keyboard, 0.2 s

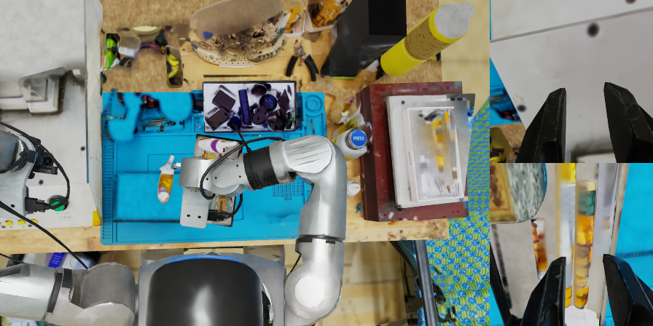R -20 874 34, 0 100 0, -99 1 13, 23. L -281 748 56, -1 100 -1, -99 0 14, 22. Camera 901, 8 99 7, 100 -8 0

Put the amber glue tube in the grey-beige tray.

R> z4
